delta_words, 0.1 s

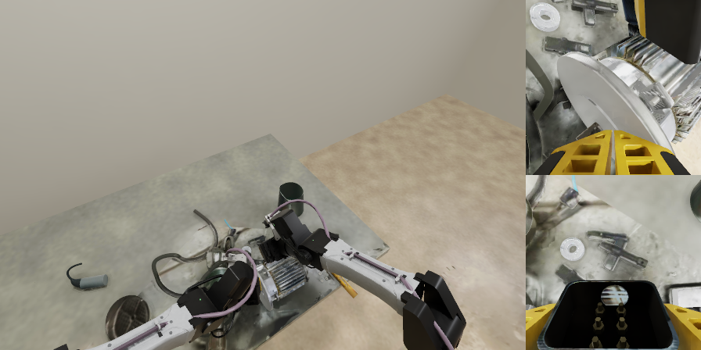R 53 741 411, -31 81 51, 86 0 51, 67. L -13 750 290, 41 73 55, 89 -44 -9, 0. Camera 874, 1 72 69, 100 -2 0

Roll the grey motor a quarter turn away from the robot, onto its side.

R left 15 down 12 away 4 tipnear 6 ccw 1 tipright 2 close 4 L right 14 up 21 away 7 tipaway 1 cw 3 tipright 3
